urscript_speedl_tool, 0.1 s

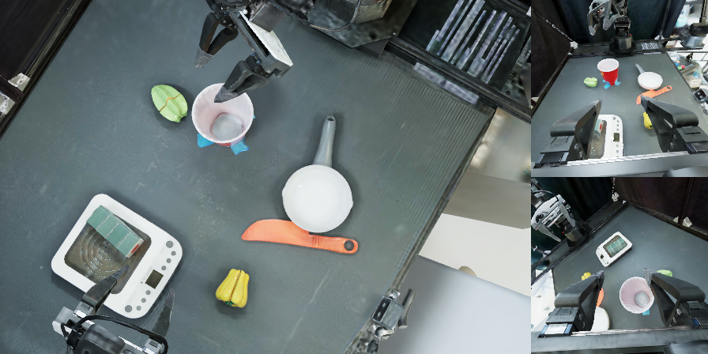R -75 903 288, -69 45 -56, -44 35 82, 63. L -160 920 1, 43 34 84, 88 3 -47, 62. Camera 1156, 0 99 16, 100 0 0

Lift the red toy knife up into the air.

speedl(in_tool([0.000, 0.000, 0.000, 0.00, 0.00, 0.00]), a=5) # right
rq_move(0) # right
speedl(in_tool([-0.029, 0.076, 0.133, -0.25, -0.50, 0.52]), a=5) # left
rq_move(3) # left
